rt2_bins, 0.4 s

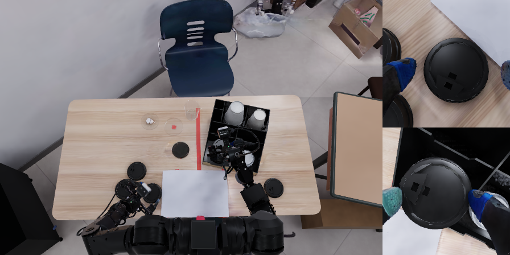R 369 -93 131, 48 13 -87, 24 -97 -1, 75. L 190 225 40, 51 -51 -69, -72 -69 -1, 93. Camera -20 46 1293, 38 0 -92, -1 -100 0

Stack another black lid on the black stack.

0 129 128 117 128 128 128 89 127 128 116 128 128 128 9
